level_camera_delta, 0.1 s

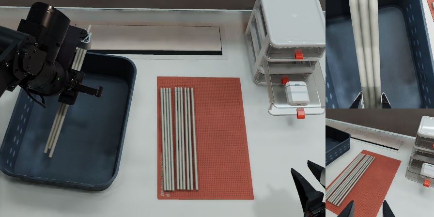R 259 641 248, -42 33 85, 90 1 44, 27. L -148 694 423, 13 93 34, 95 -2 -30, 17. Camera 861, 4 87 49, 100 -5 0

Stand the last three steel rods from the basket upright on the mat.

R500500500500500500501 L539481499513508491483
